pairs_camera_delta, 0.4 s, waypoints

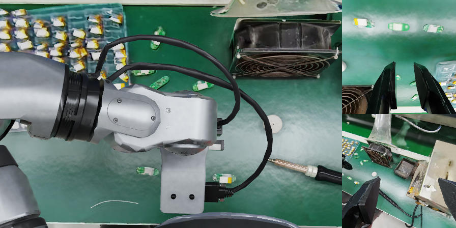R 319 22 488, -31 -64 70, 93 -35 10, 80. L 14 30 712, 0 13 99, -100 -3 0, 24. Camera 753, 0 -14 -99

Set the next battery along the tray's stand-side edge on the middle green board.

R: position x=+0 y=+0 z=+0 grip=+1 | L: position x=-79 y=-66 z=+12 rotation rx=-0.9 ry=-0.5 rz=-1.7 grip=+1
